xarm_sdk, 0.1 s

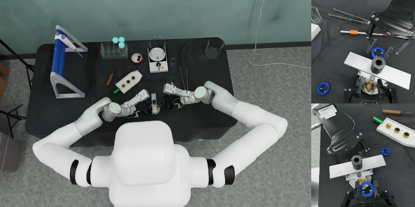R 381 -54 86, 10 76 -64, 99 -14 0, 28. L 368 17 63, 35 -68 -64, -89 -46 0, 34. Camera -42 -16 1229, 34 0 -94, 0 -100 0
right.set_servo_cartesian([380.9, -53.5, 86.5, -180.0, -50.1, 82.2])
right.set_gripper_position(342)
left.set_servo_cartesian([367.9, 17.0, 62.6, 179.9, -50.1, -62.6])
left.set_gripper_position(410)

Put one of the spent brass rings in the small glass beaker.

right.set_servo_cartesian([410.2, -67.7, 73.4, -180.0, -50.1, 78.8])
right.set_gripper_position(209)
left.set_servo_cartesian([367.8, 14.0, 51.7, 179.8, -50.1, -62.2])
left.set_gripper_position(178)
